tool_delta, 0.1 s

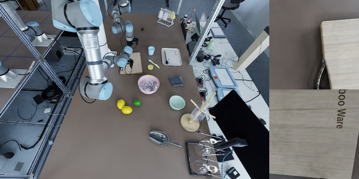R -166 977 947, -36 93 11, 2 13 -99, 0. L -56 983 1255, 0 100 -1, -3 -1 -100, 7. Camera 1002, 0 82 58, 100 0 0

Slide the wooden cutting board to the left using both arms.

R507477500499500497500 L496477499500500498493
